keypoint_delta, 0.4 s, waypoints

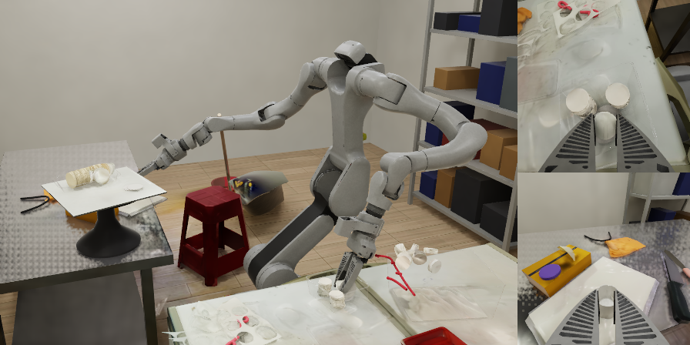R -525 798 2142, -83 56 -3, -4 -1 100, 25. L 251 873 1383, -38 90 -22, -26 12 96, 36. Camera 911, 0 34 94, 100 0 0

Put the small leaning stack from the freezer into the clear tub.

R500500500500500495500500504 L500500500496502515504498485
